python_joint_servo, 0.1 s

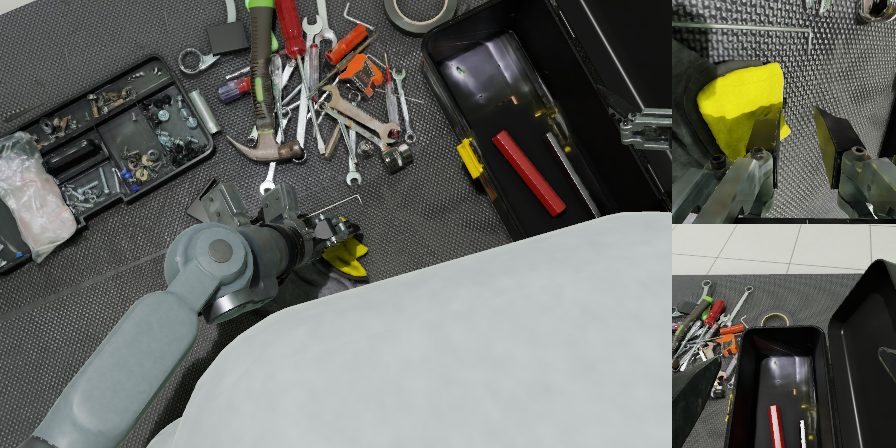R joints -127 65 69 135 34 -26 -23, 293 -342 375, 77 19 -60, 23 -97 0, 101. L joints 61 -60 22 -87 -98 29 -27, 252 -30 40, 9 -58 -81, 19 -79 58, 23. Camera 98 32 1186, 15 -4 -99, -27 -96 0
right.servo_j([-2.217, 1.134, 1.212, 2.352, 0.589, -0.454, -0.394])
right.gripper.move(0.101)
left.servo_j([1.062, -1.055, 0.391, -1.520, -1.713, 0.500, -0.464])
left.gripper.move(0.023)

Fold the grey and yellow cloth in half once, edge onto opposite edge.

left.servo_j([1.059, -1.063, 0.393, -1.500, -1.704, 0.500, -0.451])
left.gripper.move(0.022)
